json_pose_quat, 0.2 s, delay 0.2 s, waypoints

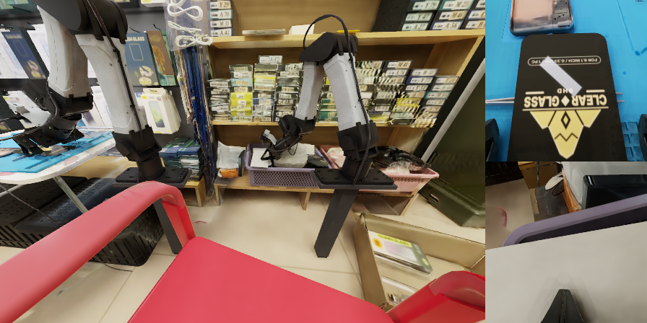R 277 -66 306, 17 72 -67, 96 -27 -5, 0. L 72 685 457, 6 80 -60, 100 -7 0, 97. Camera -393 12 669, 87 3 -50, 3 -100 -1
{"right": {"position": [0.277, -0.066, 0.306], "rotation": [0.262, -0.736, -0.543, -0.308], "gripper": 0.000}, "left": {"position": [0.072, 0.685, 0.457], "rotation": [0.306, -0.652, -0.610, -0.330], "gripper": 0.097}}

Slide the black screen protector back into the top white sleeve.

{"right": {"position": [0.262, -0.080, 0.284], "rotation": [0.240, -0.763, -0.539, -0.264]}, "left": {"position": [0.073, 0.687, 0.457], "rotation": [0.306, -0.653, -0.608, -0.331], "gripper": 0.098}}
